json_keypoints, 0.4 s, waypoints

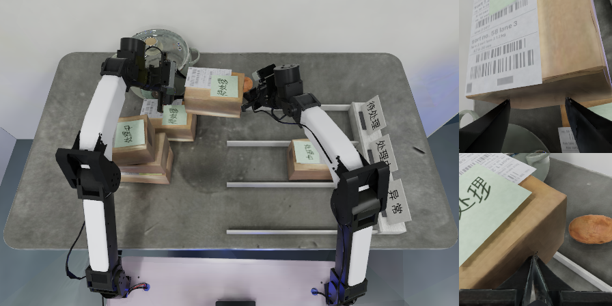R 532 -38 178, 51 63 -59, 64 -73 -22, 0. L 550 152 185, 34 -64 -69, -87 7 -50, 50. Camera -15 0 902, 44 1 -90, 3 -100 0
{"right": {"points": [470.3, -113.2, 248.2, 525.2, -30.5, 179.9, 538.1, -45.2, 175.5]}, "left": {"points": [509.4, 229.5, 267.3, 520.0, 155.0, 167.5, 580.4, 149.9, 202.2]}}

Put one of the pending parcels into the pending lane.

{"right": {"points": [466.6, -212.8, 231.2, 507.0, -116.1, 171.9, 522.3, -127.8, 166.6]}, "left": {"points": [488.1, 92.4, 250.1, 497.9, 11.7, 155.1, 558.5, 8.0, 190.4]}}
